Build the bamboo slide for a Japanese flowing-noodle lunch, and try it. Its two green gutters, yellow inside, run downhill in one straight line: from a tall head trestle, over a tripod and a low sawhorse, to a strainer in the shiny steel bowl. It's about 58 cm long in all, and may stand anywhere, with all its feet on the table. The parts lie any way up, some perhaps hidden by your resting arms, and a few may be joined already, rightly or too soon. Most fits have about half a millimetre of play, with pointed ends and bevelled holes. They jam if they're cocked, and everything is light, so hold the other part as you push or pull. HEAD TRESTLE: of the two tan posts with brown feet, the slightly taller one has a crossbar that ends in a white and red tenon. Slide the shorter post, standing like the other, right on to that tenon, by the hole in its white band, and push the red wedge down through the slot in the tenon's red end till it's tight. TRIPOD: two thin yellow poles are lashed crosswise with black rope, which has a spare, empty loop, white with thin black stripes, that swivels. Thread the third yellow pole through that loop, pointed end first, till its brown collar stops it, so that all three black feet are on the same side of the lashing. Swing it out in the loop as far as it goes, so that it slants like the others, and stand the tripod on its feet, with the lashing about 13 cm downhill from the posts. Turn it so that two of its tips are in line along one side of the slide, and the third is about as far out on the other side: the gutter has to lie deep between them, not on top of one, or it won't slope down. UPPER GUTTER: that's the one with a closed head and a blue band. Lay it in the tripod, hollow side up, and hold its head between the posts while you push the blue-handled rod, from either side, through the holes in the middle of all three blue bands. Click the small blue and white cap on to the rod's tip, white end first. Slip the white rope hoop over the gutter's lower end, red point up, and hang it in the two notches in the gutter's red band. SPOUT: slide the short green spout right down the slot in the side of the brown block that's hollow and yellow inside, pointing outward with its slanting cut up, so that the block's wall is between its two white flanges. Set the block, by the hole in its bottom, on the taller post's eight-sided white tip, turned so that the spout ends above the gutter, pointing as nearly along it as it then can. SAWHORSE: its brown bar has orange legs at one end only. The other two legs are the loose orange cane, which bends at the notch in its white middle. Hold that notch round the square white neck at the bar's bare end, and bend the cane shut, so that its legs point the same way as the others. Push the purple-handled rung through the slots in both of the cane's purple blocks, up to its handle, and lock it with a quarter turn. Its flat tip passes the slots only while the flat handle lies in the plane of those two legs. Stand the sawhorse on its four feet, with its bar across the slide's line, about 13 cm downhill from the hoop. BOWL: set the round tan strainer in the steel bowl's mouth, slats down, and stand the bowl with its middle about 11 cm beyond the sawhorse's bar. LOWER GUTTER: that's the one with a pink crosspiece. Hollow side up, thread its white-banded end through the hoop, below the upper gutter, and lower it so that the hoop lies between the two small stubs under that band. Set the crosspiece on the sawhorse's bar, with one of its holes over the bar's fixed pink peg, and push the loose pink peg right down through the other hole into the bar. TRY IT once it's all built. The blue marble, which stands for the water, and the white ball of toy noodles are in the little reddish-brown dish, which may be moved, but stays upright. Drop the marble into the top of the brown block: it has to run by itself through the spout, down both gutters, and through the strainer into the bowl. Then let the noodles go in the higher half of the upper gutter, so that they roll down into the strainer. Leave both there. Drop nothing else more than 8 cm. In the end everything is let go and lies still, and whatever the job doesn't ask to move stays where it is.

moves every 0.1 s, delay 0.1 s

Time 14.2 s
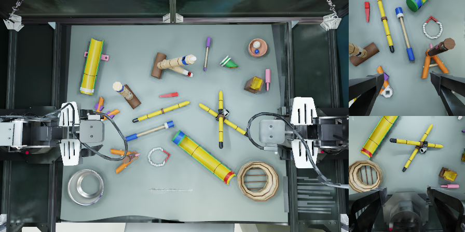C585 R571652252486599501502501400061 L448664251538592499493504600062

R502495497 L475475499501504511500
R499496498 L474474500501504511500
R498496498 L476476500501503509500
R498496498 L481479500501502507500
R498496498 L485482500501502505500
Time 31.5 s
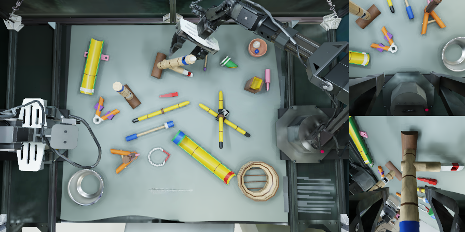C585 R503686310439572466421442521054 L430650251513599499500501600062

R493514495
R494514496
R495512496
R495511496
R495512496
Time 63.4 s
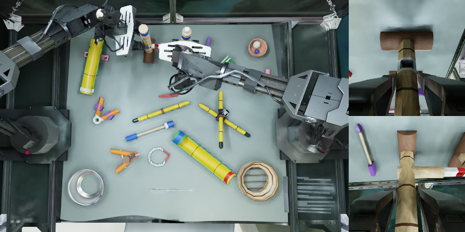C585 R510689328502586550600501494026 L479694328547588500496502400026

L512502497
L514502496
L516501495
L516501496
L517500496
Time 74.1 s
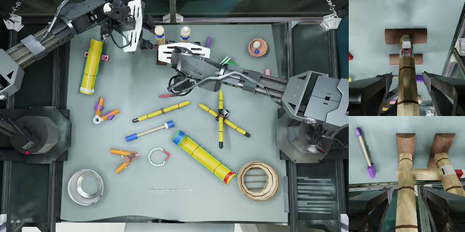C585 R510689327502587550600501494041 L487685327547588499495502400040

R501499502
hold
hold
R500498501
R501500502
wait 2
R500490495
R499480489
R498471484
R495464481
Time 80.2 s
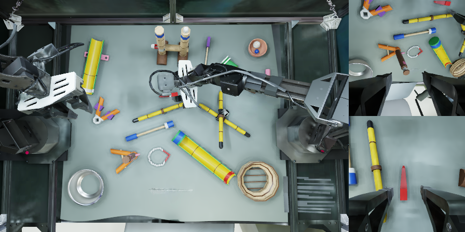C585 R500704289449586494514501401041 L446645264537589475409530472040

R500502495 L501502500
R500502496
R500502496 L501502501
R499501496
R499501496
R500502496
R500501497
R500501497
R500501497
R500501497
R500502496
R499501497
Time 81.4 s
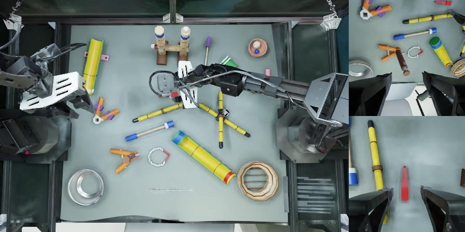C585 R500705288449586493514500401041 L446646264536590474409529472040

R500501498
hold
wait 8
R496507499
R492514499
R492511499
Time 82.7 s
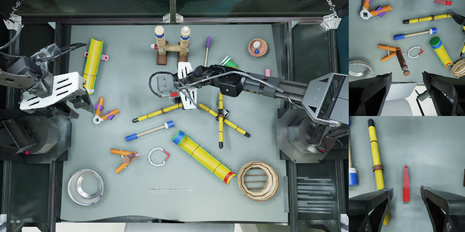C585 R500709287450586493514499401041 L446646264536590474408529472040

R490508500
R488506501
R489505501
R489503501
R490502501
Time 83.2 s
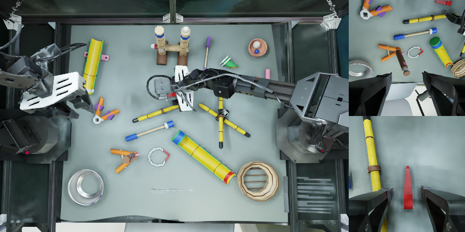C585 R498713287451587492514499401041 L446646264536590474408529472040

R491500501
R492500502
R493503501
R495505500
R497507500
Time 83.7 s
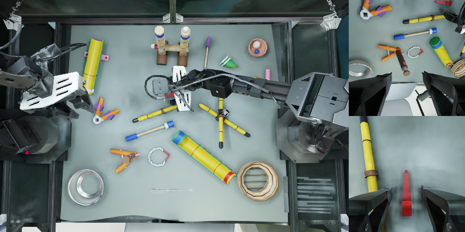C585 R496714287449586493513500401041 L446646264536590474408529472040

R498507499
R499506499
R500506499
R500506499
R500506499
R500506499
R500506499
R500505499
R500505499
R500506499
R500506499
R500506499
R500506499
R500507499
R500508499
R500509499
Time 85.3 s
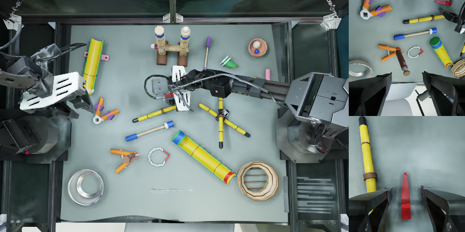C585 R495714287448585493513500401041 L446646264536590474408529472040

R500510499
R501510499
R501510499
R502510499501498498500
R502511498501498497500
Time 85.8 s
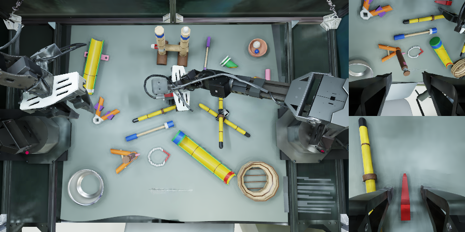C585 R494714287447585493513500401041 L446646264536590474408529472040

R502510498501499497500
R502509499
R502510498
R502510499
R502510499
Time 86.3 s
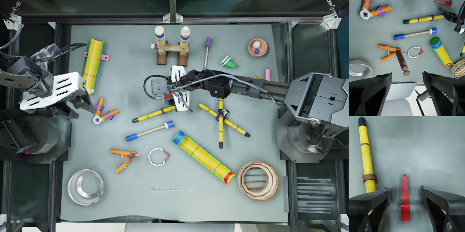C585 R494713287448585494513501401041 L446646264536590474408529472040

R502510498
R502510498
R502510498
R502510498
R502510498500498498460
R502510498500498498460
R503510502500499498472
R504508505500500498490
R505507505500500498490
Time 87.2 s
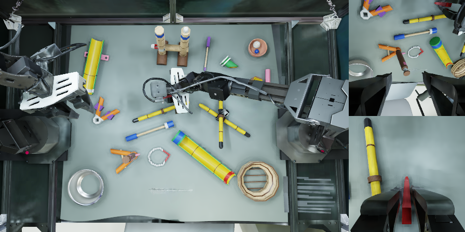C585 R494714285448585493515501401010 L446646264536590474408529472040

R505507505500500498490
R505507505
R505508505
R505508505
R505507505
R505507505
R505507505
R505508505
R505508505
R505508505
R505507505
R505508505
R505508505
R504507505
R505496505 L504498498501507498495
R505484504501500498490 L508496497503515496495
R505478498504495499490 L511494495503519494494
R501470493508490501490 L513490494504521493494
R500469487511486503490 L514489495504521492494
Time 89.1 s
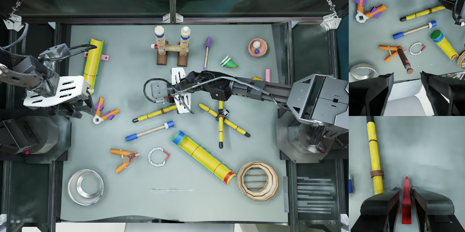C585 R496710285451587493519503402010 L449646263535589470406534492032

R500471479513483503490 L514489494504521492500
R500473476514481503490 L515490494504521492500
R500473477514481503490 L515490494504521491500
R501474478514481503490 L515489494504521491500
R501474478514481503490 L514489494504520491500
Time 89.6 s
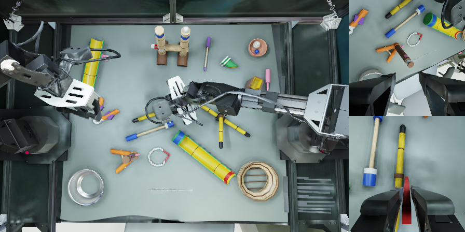C585 R496701274450587496547523415010 L454644261534587463414544526029

R501475477514481503490 L514490494503521490500
R501475477514481503490 L514490493503521490500
R501474478514481503490 L514490493503520490500
R501475478514481503490 L515490493504520490500
R502476477514481503490 L515489493504521489500
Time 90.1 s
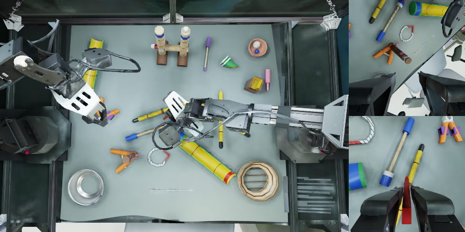C585 R497693265449586499566539436010 L459642259532585458431552550029

R502476477514481503490 L515489493504520489500
R502476478514481503490 L514490492503520489500
R502476477513481502490 L514490492503520489500
R502476478513482502490 L514490492503520489500
R501476478514482503490 L515490492503520488500
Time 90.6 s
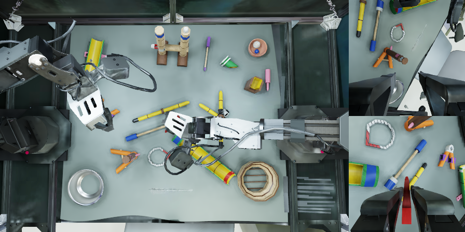C585 R498685255447585500580550466010 L464641256530582452457557570029

R500474478514482504490 L515490491502520488500
R500475478514481504490 L514490491502520488500
R500475478513481503490 L514490491502520487500
R499474478513482503490 L514490491502520487500
R499472478513482504490 L514490490502520487500
